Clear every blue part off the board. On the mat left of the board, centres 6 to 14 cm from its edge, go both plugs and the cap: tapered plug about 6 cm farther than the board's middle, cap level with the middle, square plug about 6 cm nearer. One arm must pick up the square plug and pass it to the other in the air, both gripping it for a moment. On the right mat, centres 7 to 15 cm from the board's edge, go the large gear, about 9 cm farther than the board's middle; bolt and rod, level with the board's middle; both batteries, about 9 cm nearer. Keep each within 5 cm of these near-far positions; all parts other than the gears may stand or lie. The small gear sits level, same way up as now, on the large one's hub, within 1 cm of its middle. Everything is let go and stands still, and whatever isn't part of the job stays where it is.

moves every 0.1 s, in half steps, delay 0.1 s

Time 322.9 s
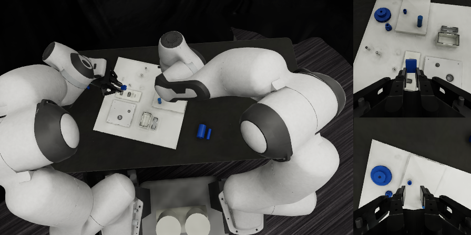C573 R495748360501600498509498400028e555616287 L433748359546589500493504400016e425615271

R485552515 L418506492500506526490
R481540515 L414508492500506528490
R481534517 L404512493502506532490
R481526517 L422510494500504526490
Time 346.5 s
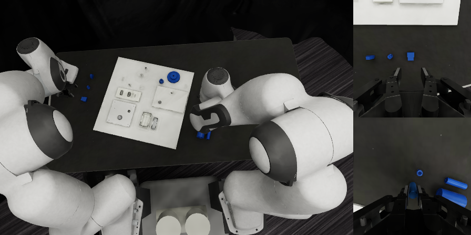C573 R531762337500600500508500400015e559610273 L386746356500600499477499403038e422614269

R500502496500500500516
R500500500500500500508
R499486508
R499474510
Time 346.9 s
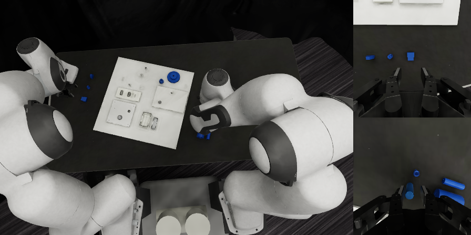C573 R531762336501600499508499400031e558609272 L386746356500600499477499403038e422614269

R495444516
R492416521
R477422542502496500520
R459436563502496500520
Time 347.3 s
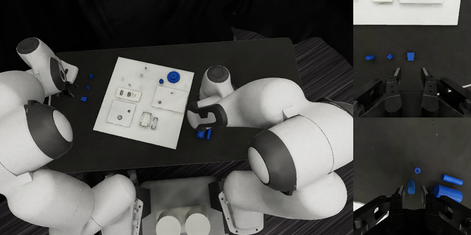C573 R530756338500600499506499400033e557609268 L386746356500600499477499403038e422614269

R442460572500496500517
R449480558498498502508
R445496562
R441508568494498502500
